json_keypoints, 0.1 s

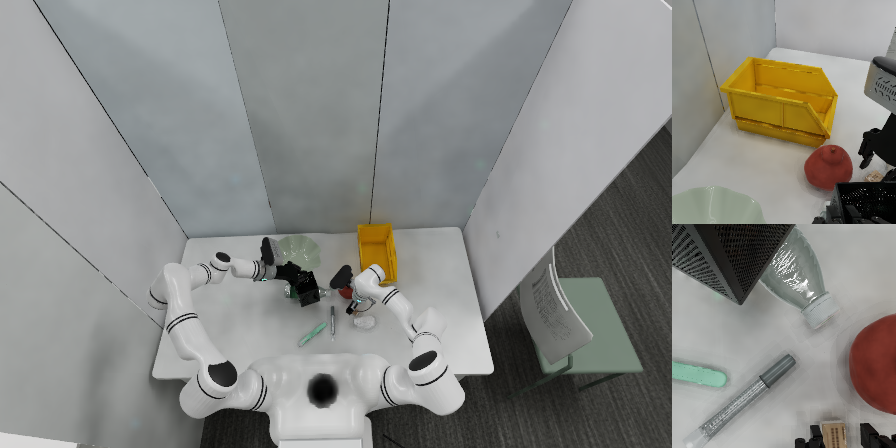R 362 -97 39, 11 13 -98, 78 -62 1, 35. L 427 75 187, 23 -71 -67, -95 -31 0, 3. Camera -173 -30 1371, 57 -1 -82, -3 -100 -1
{"right": {"points": [348.5, -113.0, 157.0, 340.7, -80.2, 38.6, 383.4, -114.1, 39.0]}, "left": {"points": [398.9, 159.9, 266.9, 415.7, 71.6, 186.6, 437.9, 78.9, 186.6]}}

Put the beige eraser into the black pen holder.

{"right": {"points": [346.7, -111.1, 147.4, 339.1, -78.6, 29.0, 381.0, -112.7, 29.3]}, "left": {"points": [399.0, 160.0, 266.9, 417.3, 72.2, 186.7, 436.3, 78.4, 186.6]}}
